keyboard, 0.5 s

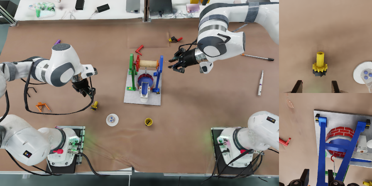R 159 689 410, -59 78 21, -9 20 -98, 30. L -332 793 256, 0 96 -29, 95 -9 -30, 44. Camera 930, -3 94 33, 100 3 0

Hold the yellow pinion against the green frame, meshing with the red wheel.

L> d2 f16 w2 i1 e1 l1 x1
